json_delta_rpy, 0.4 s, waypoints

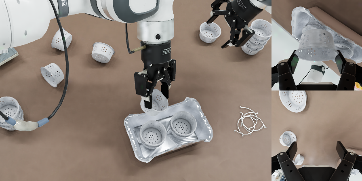R 613 -268 132, -3 36 -93, -87 -46 -15, 87. L 380 -93 129, -61 -12 -78, 64 -66 -39, 70. Camera 2 -2 867, 48 -4 -88, 4 -100 7

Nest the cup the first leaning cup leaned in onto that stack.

{"right": {"position": {"x": 70.5, "y": -12.3, "z": -30.0}, "rotation": {"roll": 10.8, "pitch": 12.3, "yaw": 0.3}, "grip": 0.99}, "left": {"position": {"x": -48.0, "y": -1.9, "z": 2.0}, "rotation": {"roll": 4.5, "pitch": 2.1, "yaw": 0.2}, "grip": 0.33}}
